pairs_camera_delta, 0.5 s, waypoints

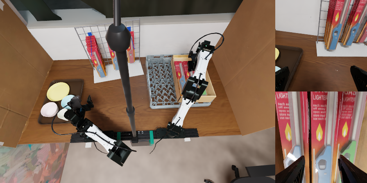R 401 -154 953, 7 32 95, 100 -7 -5, 49. L -365 43 872, -10 -79 60, 99 -16 -6, 91. Camera 976, -1 -49 -87

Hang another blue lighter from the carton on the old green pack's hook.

R: position x=+11 y=+12 z=+17 rotation rx=-5.2 ry=-0.9 rz=+1.0 grip=+1 | L: position x=+0 y=+0 z=+0 rotation rx=-0.5 ry=-0.1 rz=-0.2
